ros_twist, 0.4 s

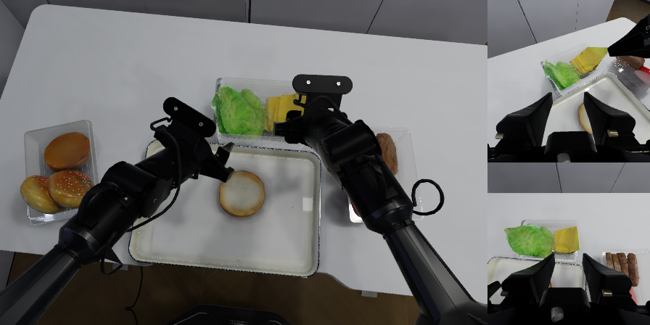R 455 -79 152, 56 12 -82, 11 -99 -7, 51. L 405 87 142, 64 -33 -69, -46 -89 0, 57. Camera 156 11 759, 33 3 -95, 11 -99 1

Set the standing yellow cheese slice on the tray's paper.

right_twist: {linear: {x: 0.038, y: -0.044, z: -0.039}, angular: {x: 0.37, y: -0.09, z: -0.25}}
right_gripper: {position: 0.028}
left_twist: {linear: {x: 0.000, y: 0.000, z: 0.000}, angular: {x: 0.00, y: 0.00, z: 0.00}}
left_gripper: {position: 0.058}
